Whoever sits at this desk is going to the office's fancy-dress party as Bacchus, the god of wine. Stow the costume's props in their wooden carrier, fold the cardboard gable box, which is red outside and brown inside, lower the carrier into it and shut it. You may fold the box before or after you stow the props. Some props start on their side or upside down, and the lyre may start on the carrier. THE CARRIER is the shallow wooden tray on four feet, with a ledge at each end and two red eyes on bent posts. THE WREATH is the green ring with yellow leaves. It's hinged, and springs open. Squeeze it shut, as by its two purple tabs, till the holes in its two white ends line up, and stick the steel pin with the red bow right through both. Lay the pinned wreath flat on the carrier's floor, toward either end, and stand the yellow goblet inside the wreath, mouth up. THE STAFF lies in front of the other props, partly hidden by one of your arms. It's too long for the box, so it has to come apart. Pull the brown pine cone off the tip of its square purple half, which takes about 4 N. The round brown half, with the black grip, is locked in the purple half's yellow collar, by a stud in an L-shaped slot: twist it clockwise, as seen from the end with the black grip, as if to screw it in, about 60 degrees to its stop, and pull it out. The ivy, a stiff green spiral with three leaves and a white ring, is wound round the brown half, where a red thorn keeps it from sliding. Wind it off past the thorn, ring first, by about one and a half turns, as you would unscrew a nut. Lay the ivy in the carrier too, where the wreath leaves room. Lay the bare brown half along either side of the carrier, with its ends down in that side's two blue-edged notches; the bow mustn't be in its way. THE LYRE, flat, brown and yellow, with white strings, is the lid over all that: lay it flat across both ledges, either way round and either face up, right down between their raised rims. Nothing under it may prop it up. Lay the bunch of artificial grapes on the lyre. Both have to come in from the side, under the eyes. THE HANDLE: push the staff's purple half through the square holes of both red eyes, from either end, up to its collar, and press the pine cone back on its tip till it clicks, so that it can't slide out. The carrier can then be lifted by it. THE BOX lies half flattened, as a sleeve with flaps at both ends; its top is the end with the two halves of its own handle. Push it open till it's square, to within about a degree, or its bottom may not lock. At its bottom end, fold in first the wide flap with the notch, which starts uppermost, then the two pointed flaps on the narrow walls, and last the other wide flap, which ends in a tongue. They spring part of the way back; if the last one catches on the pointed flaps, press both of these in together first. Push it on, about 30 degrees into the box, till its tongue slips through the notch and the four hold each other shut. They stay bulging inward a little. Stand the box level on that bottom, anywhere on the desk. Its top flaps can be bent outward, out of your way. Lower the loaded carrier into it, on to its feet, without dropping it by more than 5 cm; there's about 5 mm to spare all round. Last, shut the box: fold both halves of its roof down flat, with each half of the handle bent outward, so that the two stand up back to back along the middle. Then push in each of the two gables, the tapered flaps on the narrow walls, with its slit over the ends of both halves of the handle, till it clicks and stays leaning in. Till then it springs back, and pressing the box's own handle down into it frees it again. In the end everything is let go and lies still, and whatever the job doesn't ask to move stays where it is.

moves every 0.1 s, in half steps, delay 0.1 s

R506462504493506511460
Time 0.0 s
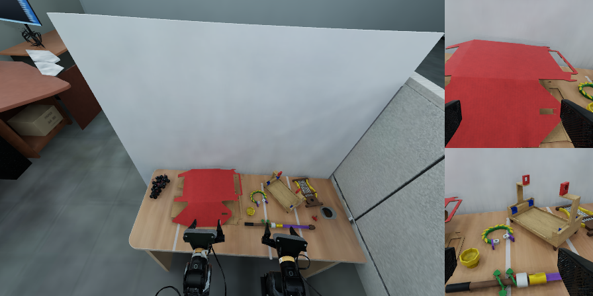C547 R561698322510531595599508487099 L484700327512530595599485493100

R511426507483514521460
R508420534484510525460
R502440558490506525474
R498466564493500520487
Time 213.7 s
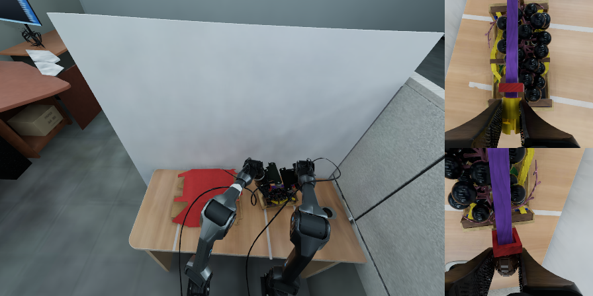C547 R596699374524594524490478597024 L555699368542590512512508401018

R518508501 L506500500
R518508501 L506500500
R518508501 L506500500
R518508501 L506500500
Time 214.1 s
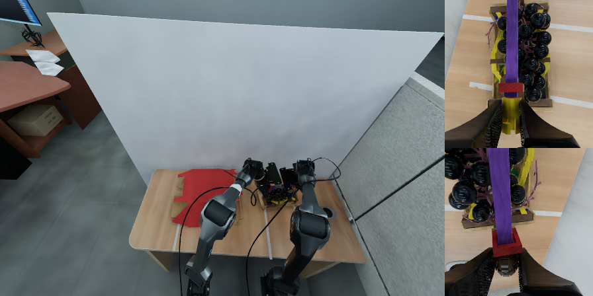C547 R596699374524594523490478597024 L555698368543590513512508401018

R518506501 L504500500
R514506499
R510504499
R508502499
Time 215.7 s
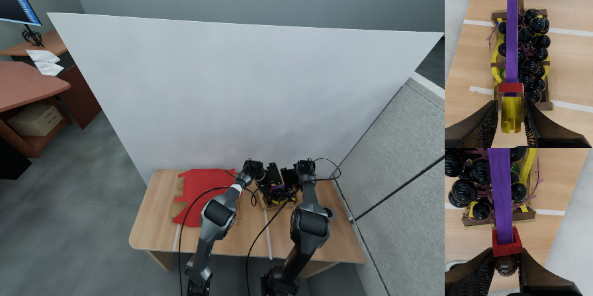C547 R597700374524595522490480597024 L557698368544589513512508401028

L496500498
L496498498
L484498497
L472498496
L468498494
L473498492
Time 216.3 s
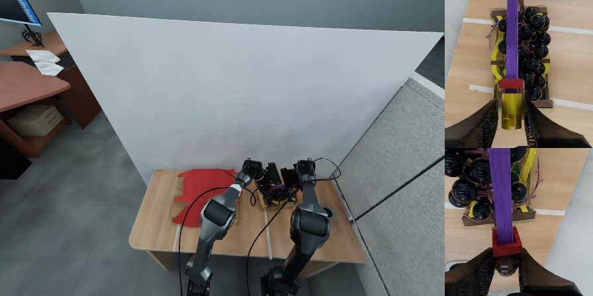C547 R597700374524595522490480597024 L554699368544589513512508401027

L477498492
L479498489
L477498490
L477496492
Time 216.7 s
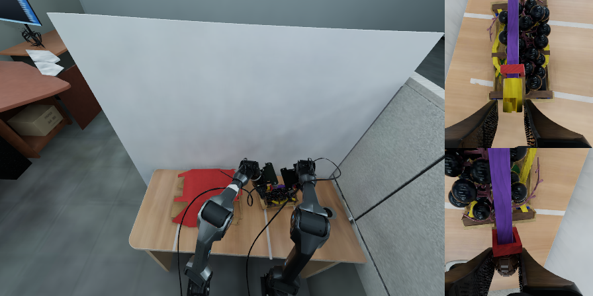C547 R597700374524594522490480597024 L552699368544589512512508401027

L477496492
L479498491
L485498491
L491498493
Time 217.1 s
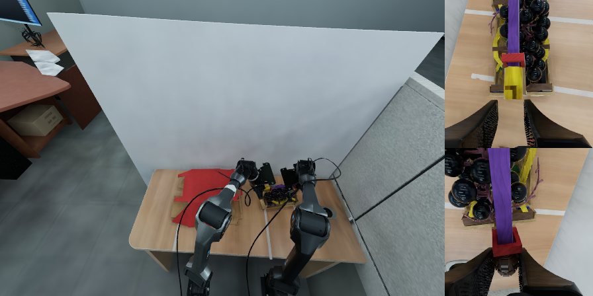C547 R597700374524594522490480597024 L549698368544589513512508401027

L493498492
L493498492
L493498492
L495500492
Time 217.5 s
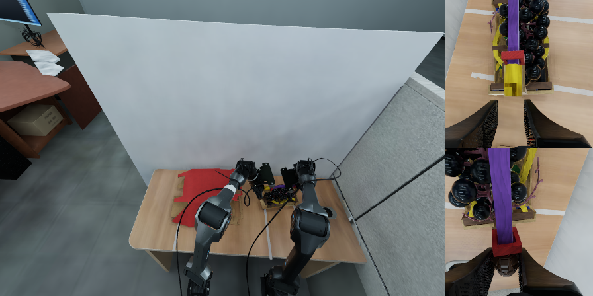C547 R597700374524594522490480597024 L549698368544589512512508401027

L498500494
hold
hold
hold
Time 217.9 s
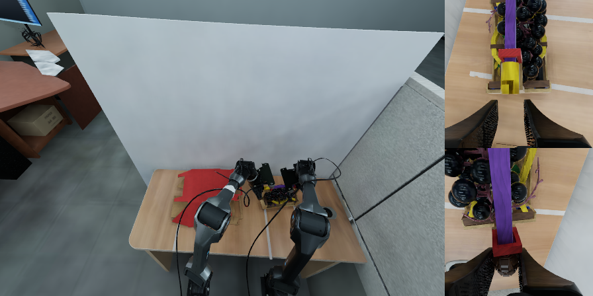C547 R597700374524594522490480597024 L548698367544589512512508401027

hold
L500502500500500500482
L502502502500500500482
L502502502500500500491
hold
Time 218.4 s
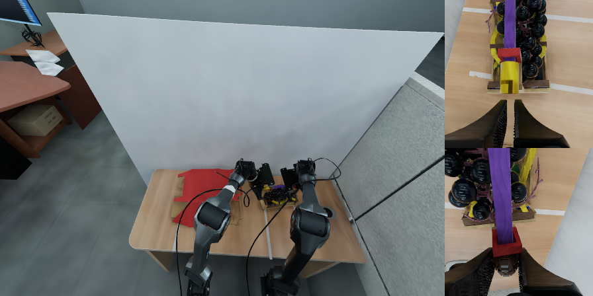C547 R597700374524594522490480597024 L548698367544589512512508401009

L502502502
L502504504
L506504504
L512502505
L514502505
L517502507
L520502507
L520502507
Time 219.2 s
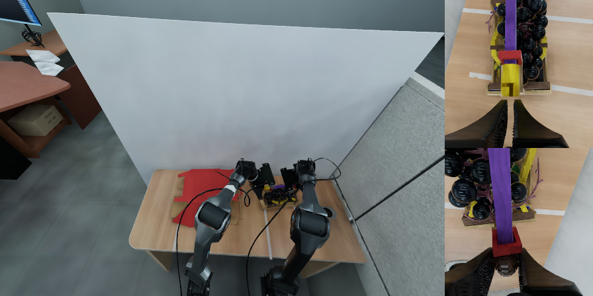C547 R597700374524594522490480597024 L549698367544589512512507401009

L516502505
L516500505
L516500505
L516500505
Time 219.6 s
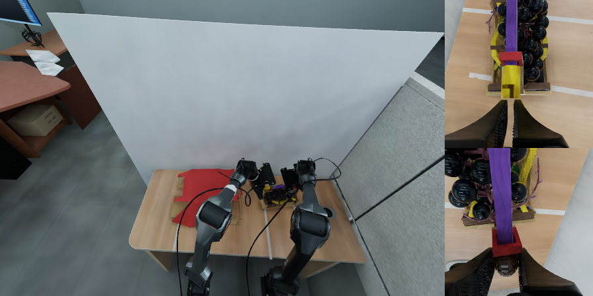C547 R597700374524594522490480597024 L549698367544589511512507401009

L514500505
L514500503
L512500503
L510500501
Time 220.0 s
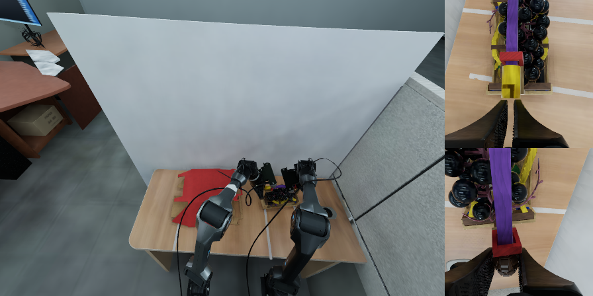C547 R598700373525594522491480598024 L550699368543589512512507401009

R496500500 L508500501
R496500502 L506498502
R496500500 L506498502
R496500500 L506498502
R496500500 L504498502
R496500500 L504498502
R496502500 L504500502
R496502500 L504498502
R496502500 L504498502
R494502500
R496502500
R496502500
R496500500500498502514
R496502500500500502510
R496500500500500502507
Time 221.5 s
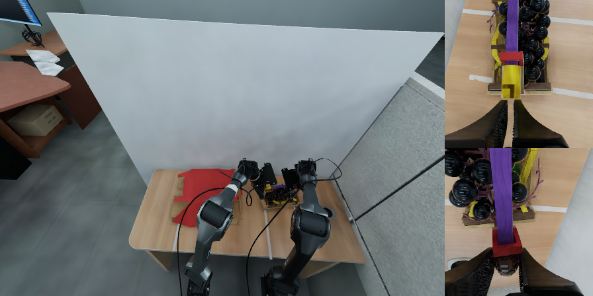C547 R597699374524594523490479597034 L553698368545589513512509401009

R506506498 L490502499
R516508493 L482502499
R516506495 L484502499
R522504497 L484502497
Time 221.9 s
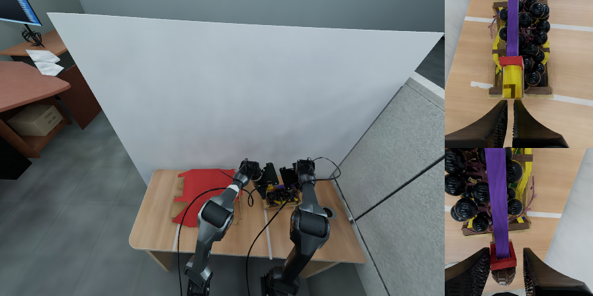C547 R596699374523595523490479597033 L554698368545588513511509401009

R528500500 L488502497
R538498503 L492502497
R543498507 L496502498
R543500507
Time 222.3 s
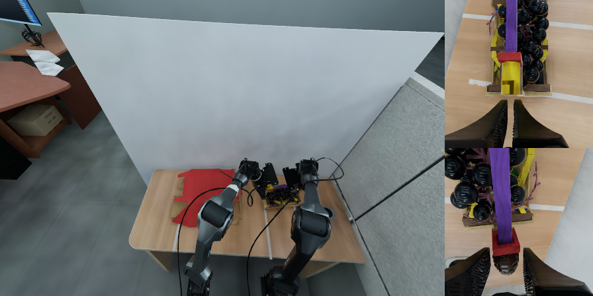C547 R601698374524594523491479597033 L553699368545589512511508401009

R528504506
R522504505 L500500500
R520502505
R522502507
